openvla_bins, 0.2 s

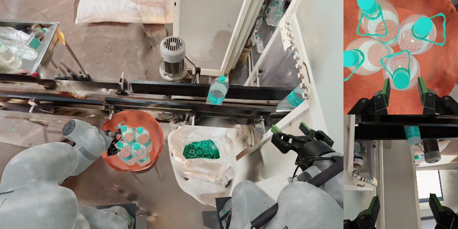R 368 39 628, -9 -50 86, -100 7 -6, 87. L -293 168 1055, 31 34 89, 31 85 -43, 52. Camera 1115, 0 -45 -89

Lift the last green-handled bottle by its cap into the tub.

128 128 128 128 128 128 254 128 113 100 127 129 128 154
